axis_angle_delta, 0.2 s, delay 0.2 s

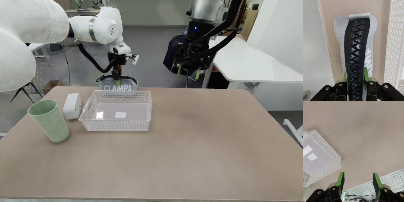R 478 -123 245, -15 10 -98, -55 -83 0, 56. L 700 189 76, -8 -1 -100, -100 -2 8, 26. Camera 21 9 484, 78 -1 -62, 1 -100 2

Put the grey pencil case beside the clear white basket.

left position: 0.1 -0.1 -1.1; rotation: -0.17 0.72 -0.67 0.6; gripper: 0.0
